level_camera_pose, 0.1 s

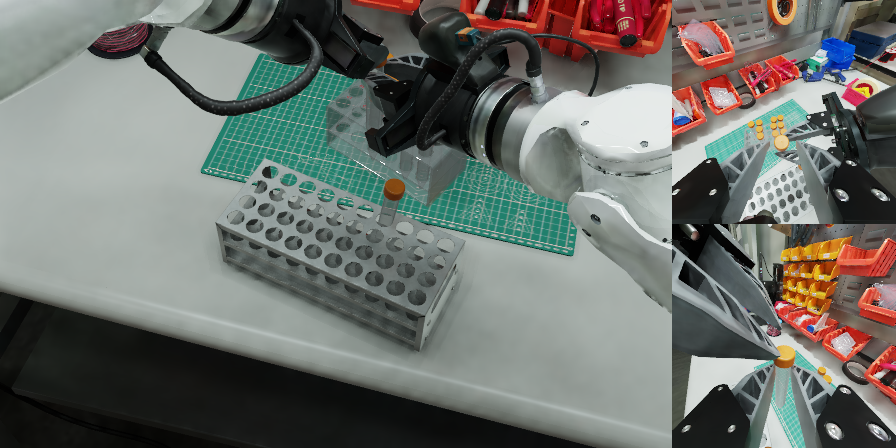R 36 528 560, -59 35 72, 75 -7 65, 15. L 22 479 548, 57 69 44, 61 0 -79, 31. Camera 765, 0 80 60, 100 0 0
R509632390441535572575493565015 L505620387557569544561500421031

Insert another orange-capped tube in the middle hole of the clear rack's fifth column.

R509632390441535573575493565000 L507623389557569544561500421032
